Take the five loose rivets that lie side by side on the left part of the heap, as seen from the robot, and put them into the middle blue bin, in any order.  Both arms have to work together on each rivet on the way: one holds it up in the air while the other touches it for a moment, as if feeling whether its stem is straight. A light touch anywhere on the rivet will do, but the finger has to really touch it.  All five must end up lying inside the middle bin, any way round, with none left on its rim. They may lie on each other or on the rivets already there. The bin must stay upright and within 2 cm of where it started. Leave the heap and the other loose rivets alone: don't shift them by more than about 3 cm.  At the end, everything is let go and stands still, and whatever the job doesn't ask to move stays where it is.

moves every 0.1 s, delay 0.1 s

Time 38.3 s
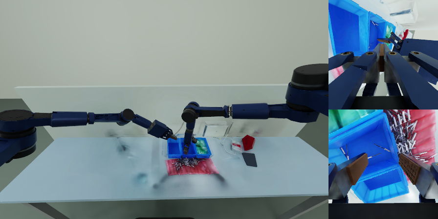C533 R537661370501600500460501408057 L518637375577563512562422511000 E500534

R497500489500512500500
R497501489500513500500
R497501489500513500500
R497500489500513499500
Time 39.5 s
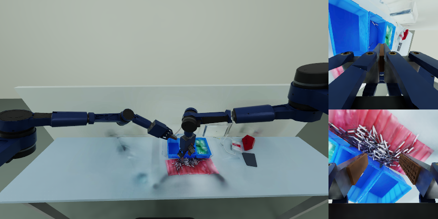C533 R533661356503600500417502444057 L518637375577563512562422511000 E500534

R498502493500511500500
R498504495500510500500
R498505495500510500500
R499505495500509499500
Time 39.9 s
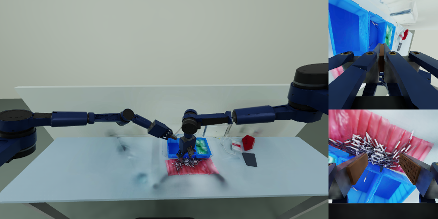C533 R532662354503600500408502460057 L518637375577563512562422511000 E500534

R499505497500508499500
R499505498500507500500
R500505499500506500500
R500504499500506500500
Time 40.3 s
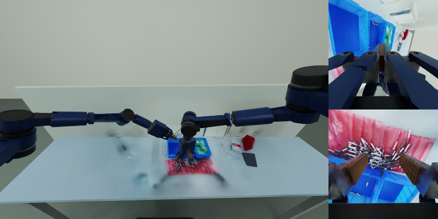C533 R532664352503600499404503471057 L518637375577563512562422511000 E500534

R500504499500506500500
R500504500500505500500
R500504500500505500500
R500503499500503500500
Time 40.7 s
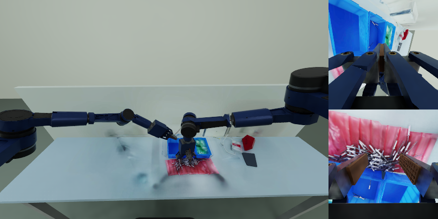C533 R532665352503600499402503480057 L518637375577563512562422511000 E500534

R500502499500503500500
R500502500500504500500
R500503500500503500500
R500503500500503500500
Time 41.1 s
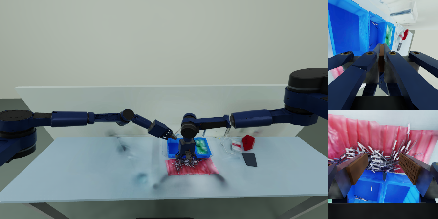C533 R532666352503600499401503485057 L518637375577563512562422511000 E500534

R500503500500503500500
R500502500500503500500
R500502500500504500500
R500503500500504500500
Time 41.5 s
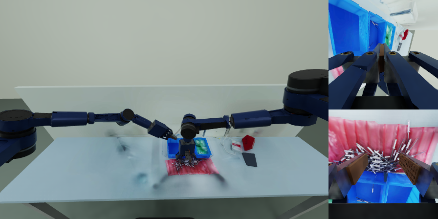C533 R532667352503600499400503491057 L518637375577563512562422511000 E500534

R500503499500503499500
R500503499500503499500
R499502500500503500500
hold
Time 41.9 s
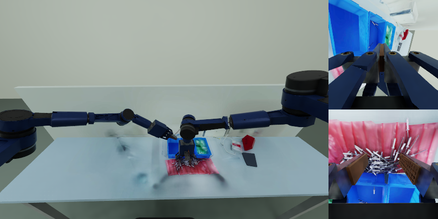C533 R532668352504600499400504495057 L518637375577563512562422511000 E500534

hold
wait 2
R500503499
R499506499
R500506499
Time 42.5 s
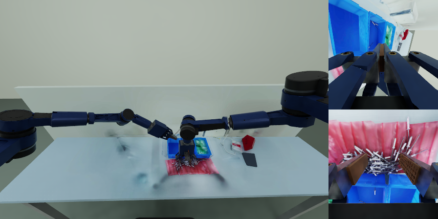C533 R532669352504600499400504496057 L518637375577563512562422511000 E500534

R501505499
R501503500500501501495
R501502500500501501495
R500501501500500501492
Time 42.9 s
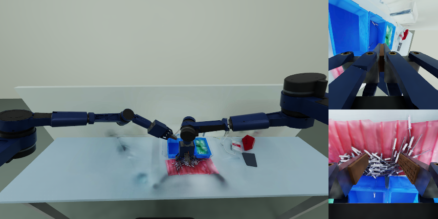C533 R532671352503600498400503497053 L518637375577563512562422511000 E500534

R498500500500500500492
R499500500500500500492
R499500500500500500492
R500500500500500500495
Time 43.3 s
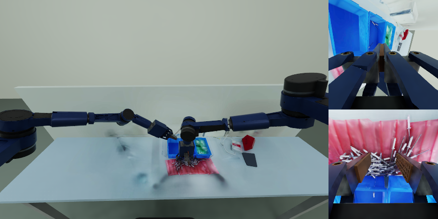C533 R531671352502600499400502497046 L518637375577563512562422511000 E500534

R500500500500500500495
R500500500500500500506
R500499500
R501496500
R500492500 L503505500
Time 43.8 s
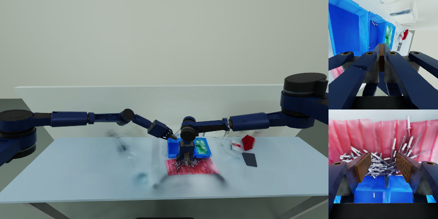C533 R532671352502600498400502497046 L518637375577563512562422511000 E500534

R500489500 L506510501
R500487501500492500500 L508511501
R500487502500484500500 L508511500
R501488504500482501500 L508510498
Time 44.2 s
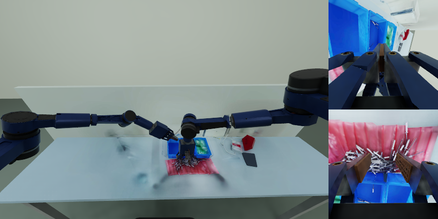C533 R532666352503600498401502488046 L520640375577563512562422511000 E500534

R502489505500482501500 L507510497
R503490507501482500500 L507510496
R503491509500482500500 L507510496
R503493510500482501500 L507509497
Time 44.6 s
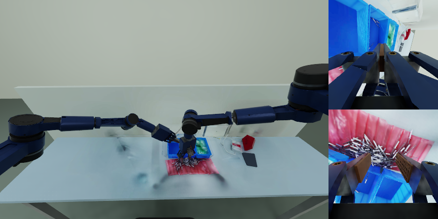C533 R533662354502600499408502460046 L524644374577563512562422511000 E500534

R503494511500482501500 L507509497
R504495510500483500500 L507509496
R503495509500483500500 L507509496
R503495508500484501500 L507508496
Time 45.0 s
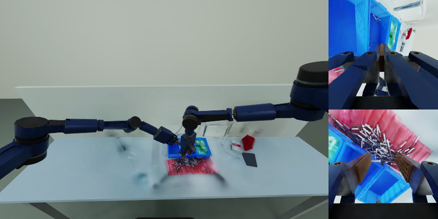C533 R534659358502600500426501433046 L527648373577563512562422511000 E500534

R503495509500484501500 L507508496
R504495509500483500500 L506508496
R503496509500483500500 L506508496
R503496509500484501500 L506508497
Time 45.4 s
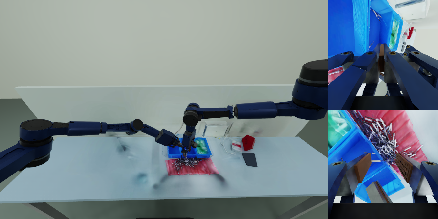C533 R535657362501600500443501418046 L529651371577563512562422511000 E500534

R503495508500484501500 L506508496
R503495508500483500500 L506508496
R503495509500483500500 L505508497
R503496509500483501500 L505506498
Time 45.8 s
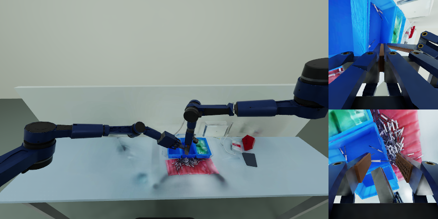C533 R537655366501600500467500405046 L532654370577563512562422511000 E500534

R503496509500484501500 L506505499
R503495509500485500500 L506505500
R503495508500485500500 L506504500
R502497505500490501500 L504503500
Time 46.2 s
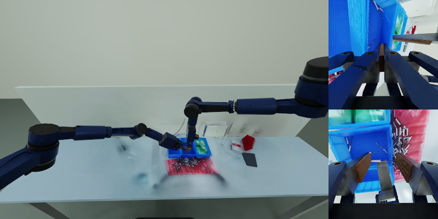C533 R538653369500600500492500400046 L534656370577563513562422511000 E500534

R501496501 L503496500
R500494500 L503490501
R500493500 L504488501
R500493501 L504488501
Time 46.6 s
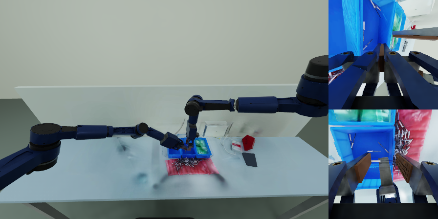C533 R538650370499600500498500400046 L536654370577563512562422510000 E500534

R500493501 L504489501
R500493500 L503489501
R500496500 L502493501
L501498501
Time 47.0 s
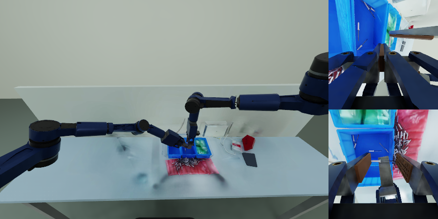C533 R539647371500600500498500400046 L537650370576563512562423510000 E500534

hold
hold
L495500499
L489501498
L489498500
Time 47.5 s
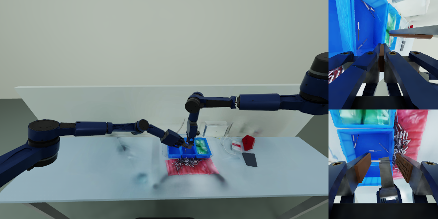C533 R539647370499600500498500400046 L536650370577563512562422510000 E500534

L490495500
R501505503 L490493501
R502509506 L490493501501499499500
R502510507 L491494501
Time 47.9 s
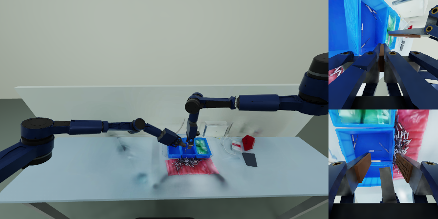C533 R539649371499600500498500400046 L532647370577563513562422510000 E500534

R502510506 L490495501
R502510506 L490494501
R502511506 L490494501
R502511506 L494497501
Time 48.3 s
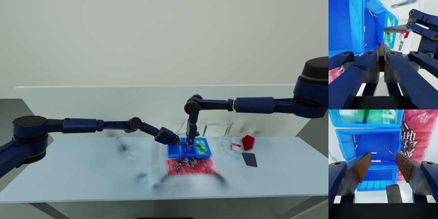C533 R540653374499600500498500400046 L528645370577562513561422510000 E500534

R502510506
R502510505
R501511505
R501511504
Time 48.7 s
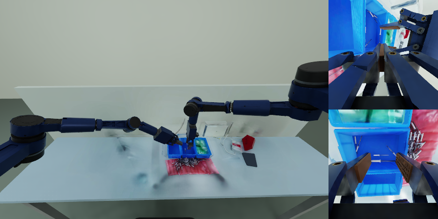C533 R540658377499600500498500400046 L527644370577562514561422510000 E500534

R501512503
R501512502
R501512501
R501512500
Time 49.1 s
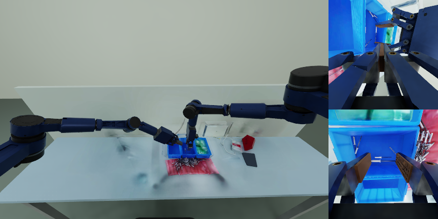C533 R541662378499600500498500400046 L527644370577562514561422510000 E500534

R500512500
R500512500
R500512499
R500513499
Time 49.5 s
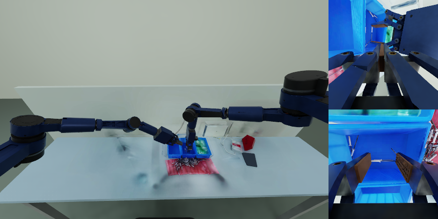C533 R541668378499600500498500400046 L527644370577562514561422510000 E500534

R500513500
R500509500
R500506500
R500503500501500499514
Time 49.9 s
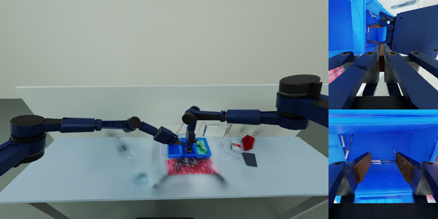C533 R541672378499600500498500400046 L527644370577562514561422510000 E500534

R500501500501500499511
R500501500500500500507
hold
hold
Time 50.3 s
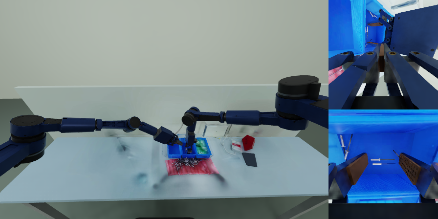C533 R541673378500600501498501400057 L527644370577562514561422510000 E500534

hold
R500495500 L497497502
R500490500 L493494504
R500488500 L491493504
R500488501 L492493504
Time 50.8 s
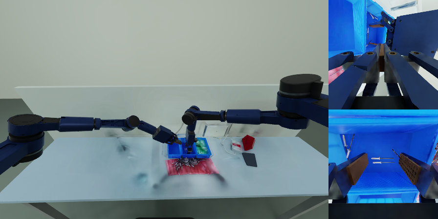C533 R541670378500600501498501400057 L525643371577562513561422511000 E500534

R500489501 L492493505
R500488500 L492493505
R500488500 L491494505
R500488501 L491494505
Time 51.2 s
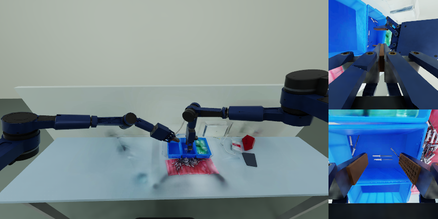C533 R541665378500600501498501400057 L521639373577562513561422511000 E500534

R500488501 L492493505
R500489501 L492493505
R500494501 L495496503
hold
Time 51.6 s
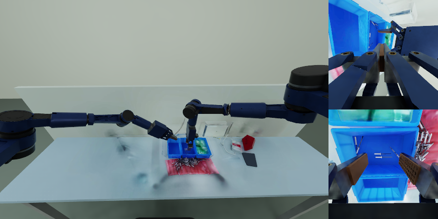C533 R541661378500600501498501400057 L518637375577562514561422511000 E500534

hold
hold
R498500495500508500500
R497500490500516500500
R496500489500516500500
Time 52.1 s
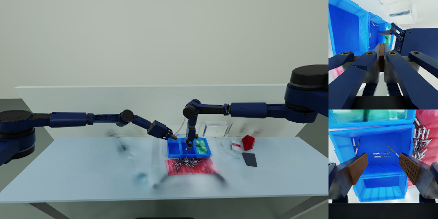C533 R540660376500600500489500401057 L518637375577562514561422511000 E500534

R496500489500516499500
R496501489500516499500
R496501489500516500500
R495501488500517500500
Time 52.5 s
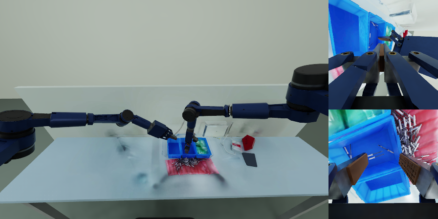C533 R538661372501600500463501407057 L518637375577562514561422511000 E500534

R496500489500517499500
R496500489500516499500
R495500489501516500500
R495501489501516500500
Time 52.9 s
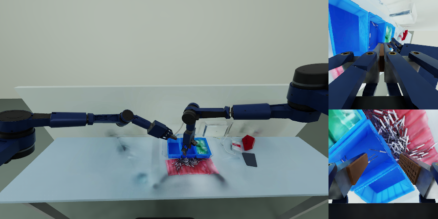C533 R537661367502600500439501420057 L518637375577562514561422511000 E500534

R497501489500516499500
R496500489500517499500
R495500489500517500500
R496501489500516500500
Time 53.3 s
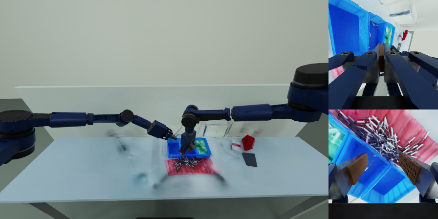C533 R535661362502600500420502440057 L518637375577562514561422511000 E500534

R496501490500516499500
R498500494500509500500
R498501494500508500500
R497502492500513499500
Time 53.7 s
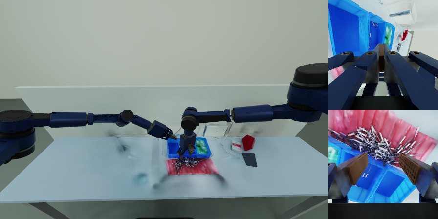C533 R534661358503600500410502457057 L518637375577562514561422511000 E500534

R497502493500511500500
R498504495500504500500
R499505496
R498505496
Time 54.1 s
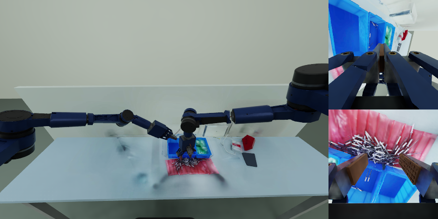C533 R533662356503600500405503468057 L518637375577562514561422511000 E500534

R499505496
R499505498500503500500
R499505499500506500500
R500505499500507500500
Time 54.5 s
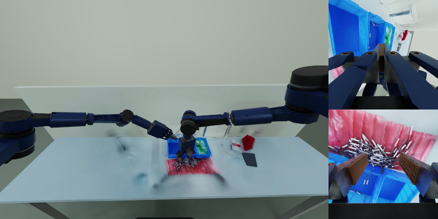C533 R532664354503600499404503471057 L518637375577562514561422511000 E500534

R500504500500506500500
R500504500500505500500
R500503499500504500500
R500503499500503500500
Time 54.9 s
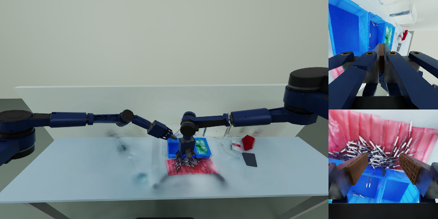C533 R532665354503600499402503480057 L518637375577562514561422511000 E500534

R500503500500503500500
R500503500500503500500
R500502500500504500500
R500502500500504500500
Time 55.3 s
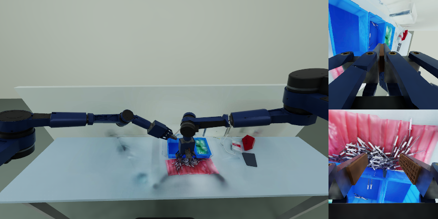C533 R532666354503600499401503485057 L518637375577562514561422511000 E500534

R500503500500503500500
R500503500500503499500
R500503500500503499500
R500503499500503500500
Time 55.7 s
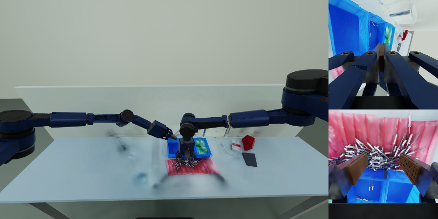C533 R532668354504600499401503490057 L518637375577562514561422511000 E500534

R500502500500504500500
R500502500500503500500
R500503500500503500500
hold
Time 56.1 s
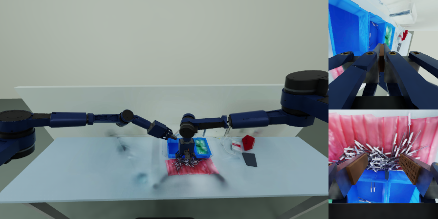C533 R532668354504600499400504495057 L518637375577562514561422511000 E500534

hold
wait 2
R499503500
R498505501
R499505501
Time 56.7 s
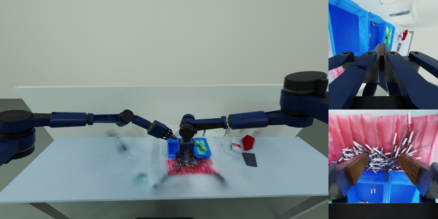C533 R532669354504600499400504497057 L518637375577562514561422511000 E500534

R501504500
R501503500500500501495
R501502500500500501495
R500501500500500501492
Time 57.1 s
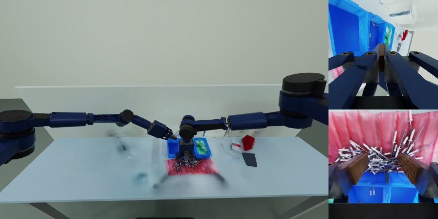C533 R532671355503600499400503497053 L518637375577562514561422511000 E500534

R498500500500500500492
R499500500500500500492
R499501500500500500492
R500501499500500500495
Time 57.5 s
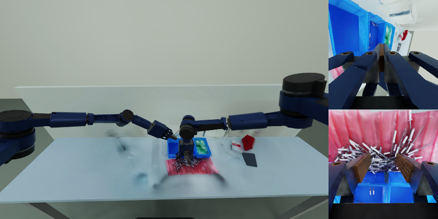C533 R531671355503600499400503497046 L518637375577562514561422511000 E500534

R500500499500500500495
R500500500500500500506
R500498500
R501496500
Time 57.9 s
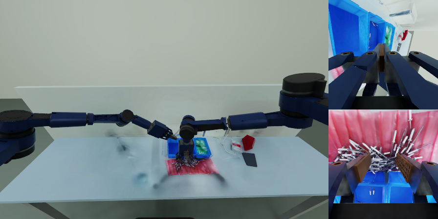C533 R531671355503600499400502497046 L518637375577562514561422511000 E500534

R501492500 L503505501
R500489500 L507510501
R500488501500492500500 L508511500
R500487501500483500500 L508511499
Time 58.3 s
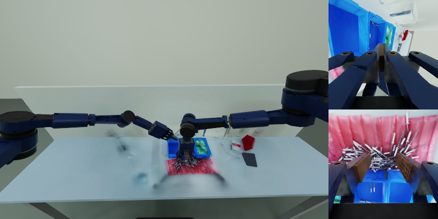C533 R531668354502600499400502494046 L519639375577562514561422510000 E500534

R500487502500482501500 L508510498
R500488503500482501500 L508510497
R502489505500483500500 L507510497
R503489507500485500500 L507510496
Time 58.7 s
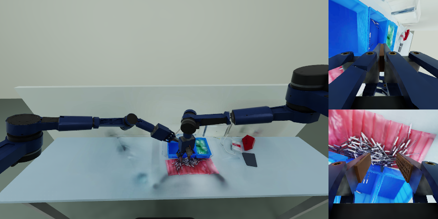C533 R532662355502600499406502467046 L523643374577562514561422511000 E500534

R503492507500484501500 L507509496
R503494507500483501500 L507509496
R504495508500483500500 L507509496
R504495508500483500500 L507509496
